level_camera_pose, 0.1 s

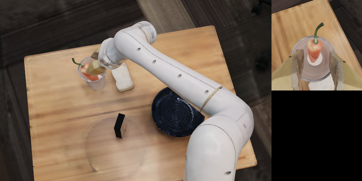R -154 1103 505, -53 84 10, 18 0 98, 49. Camera 1253, 0 94 35, 100 0 0
R461776376447584510518500598049

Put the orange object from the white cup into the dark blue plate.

R460781376447584510518500598048
